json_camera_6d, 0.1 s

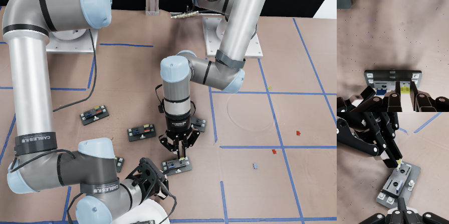R -10 200 783, 51 -7 86, 66 67 -34, 0. L 41 139 799, 8 85 52, 96 -20 18, 16. Camera 798, 6 -50 -86
{"right": {"position": [-0.010, 0.200, 0.783], "rotation": [0.551, -0.741, -0.383, 0.662, 0.668, -0.340], "gripper": 0.000}, "left": {"position": [0.041, 0.139, 0.799], "rotation": [-0.257, -0.482, 0.838, 0.963, -0.203, 0.178], "gripper": 0.016}}

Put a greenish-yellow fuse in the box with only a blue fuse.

{"right": {"position": [-0.010, 0.200, 0.783], "rotation": [0.551, -0.741, -0.383, 0.662, 0.668, -0.340], "gripper": 0.000}, "left": {"position": [0.042, 0.142, 0.803], "rotation": [-0.257, -0.483, 0.837, 0.963, -0.204, 0.178], "gripper": 0.000}}
